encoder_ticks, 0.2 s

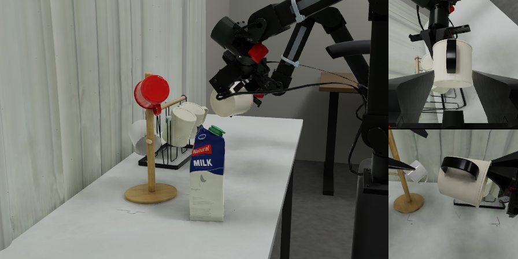R joints 8 122 54 70 -61 153, 430 -43 234, 35 94 1, 83 -31 46, 4. L joints -9 90 66 -30 49 -77, 347 70 290, 23 -84 -50, -67 23 -71, 49. Camera 75 1302 465, 31 -92 -24, -95 -32 0
2138,3440,2659,2839,1352,3787,4,1941,3074,2794,1711,2611,1175,49

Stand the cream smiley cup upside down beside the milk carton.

2138,3440,2659,2839,1352,3787,0,1909,3097,2795,1756,2591,1147,48
